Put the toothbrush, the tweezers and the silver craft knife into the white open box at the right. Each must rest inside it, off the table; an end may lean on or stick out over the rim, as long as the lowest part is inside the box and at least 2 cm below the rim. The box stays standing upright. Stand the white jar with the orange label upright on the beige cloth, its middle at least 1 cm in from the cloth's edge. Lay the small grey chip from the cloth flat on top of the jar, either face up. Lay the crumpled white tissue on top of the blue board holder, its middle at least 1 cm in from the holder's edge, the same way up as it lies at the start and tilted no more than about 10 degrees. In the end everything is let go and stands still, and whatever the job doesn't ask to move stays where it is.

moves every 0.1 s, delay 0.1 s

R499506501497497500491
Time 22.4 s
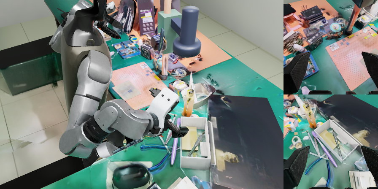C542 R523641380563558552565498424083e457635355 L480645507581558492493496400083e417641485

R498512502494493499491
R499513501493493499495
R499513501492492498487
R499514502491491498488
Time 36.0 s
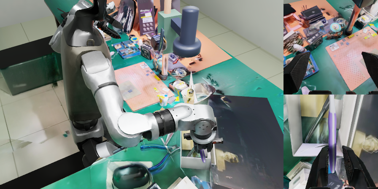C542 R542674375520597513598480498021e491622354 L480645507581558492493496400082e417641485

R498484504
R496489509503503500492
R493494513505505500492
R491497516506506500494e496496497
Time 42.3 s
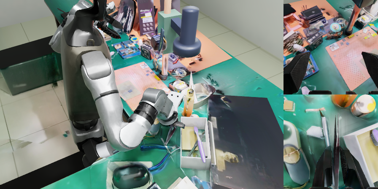C542 R527684411532588535587487452011e488637360 L480645507581558492493496400082e417641485

R502509499
R498507499499500502495
R497505500499500502495
R497505499499501502492
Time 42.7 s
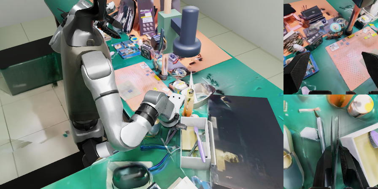C542 R528686411533588534587486452011e488637360 L480645507581558492493496400082e417641485

R497505500500501502495
R497505500500501502495
R496499499
R495493498
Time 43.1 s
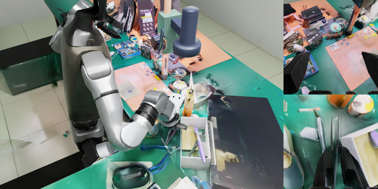C542 R528686411533588534587486452010e489637360 L480645507581558492493496400082e417641485

R495487498
R498485498e504491496
R500484497e505489495
R500483498
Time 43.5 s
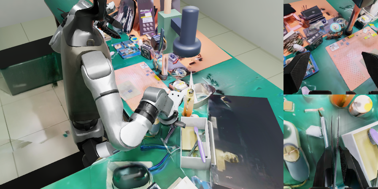C542 R526682411531589534587488452010e489636360 L480645507581558492493496400082e417641485

R499482500
R499482498
R500483497
R500484497e505487496
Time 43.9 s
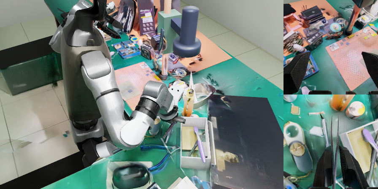C542 R526676410531589534587488452010e491634359 L480645507581558492493496400082e417641485

R500484497e505485495
R498483499
R499488501
R501495498
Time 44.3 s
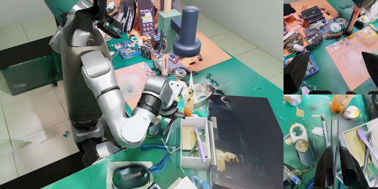C542 R525671410531589534587487452010e492630358 L480645507581558492493496400082e417641485

R501499498e500493497
R502499499e500493497
hold
hold
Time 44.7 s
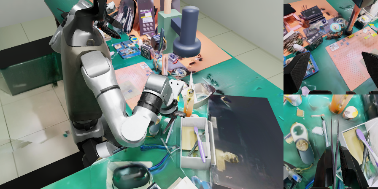C542 R525670410531589534587488452010e493629358 L480645507581558492493496400082e417641485

R502500498
R502500499
hold
hold
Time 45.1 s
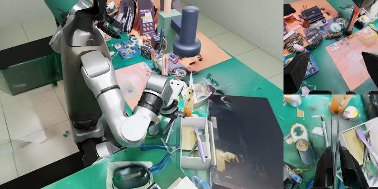C542 R525670410531589534587488452010e493629358 L480645507581558492493496400082e417641485

hold
hold
R504498495501496502491
R507498491502492505491
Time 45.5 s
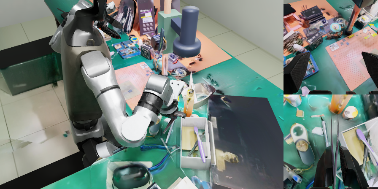C542 R525670410530589535587489452010e493628357 L480645507581558492493496400082e417641485

R511498489501492504491
R510498492503491505491
R510498491503491506491
R512497489503490506491
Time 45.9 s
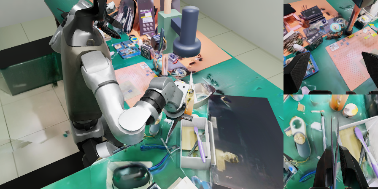C542 R527669406520590539592496461010e492619354 L480645507581558492493496400082e417641485

R510498490502492506491
R509498489502492506491
R509499488501491506491
R511498486501490506491
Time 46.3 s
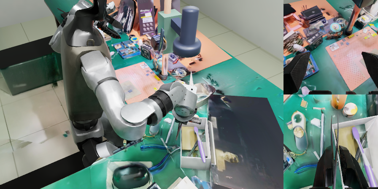C542 R530668403508589544596505472010e493615354 L480645507581558492493496400082e417641485

R510499487501492505491
R509501486501491507491
R509502486502490508491
R507503488501493505491
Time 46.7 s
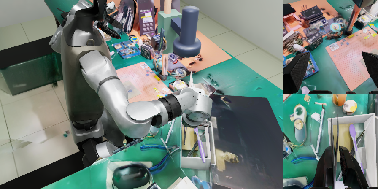C542 R532667399496588547598513484010e496616356 L480645507581558492493496400082e417641485

R503509491499497503491
R501512496
R502514498
R503511498
